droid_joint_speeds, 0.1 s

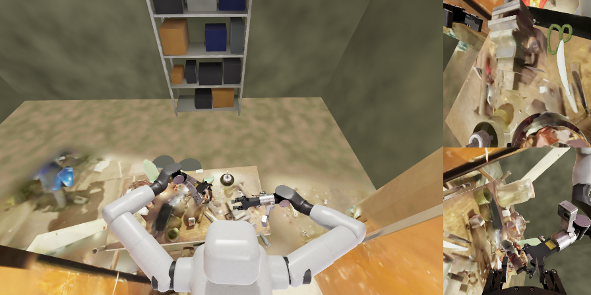R joints 91 66 -119 -107 -13 -50 -11, 317 -53 232, -5 98 -17, 31 18 93, 40. L joints -107 47 125 -91 -22 -29 -42, 435 97 159, 0 -60 -80, -53 67 -51, 22. Camera -58 31 1198, 62 -2 -78, -3 -100 0

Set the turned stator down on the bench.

[0.00, 0.00, 0.00, 0.00, 0.00, 0.00, 0.00, 0.44, 0.04, 0.50, -0.07, -0.31, 0.18, -0.42, 0.46, 1.00]
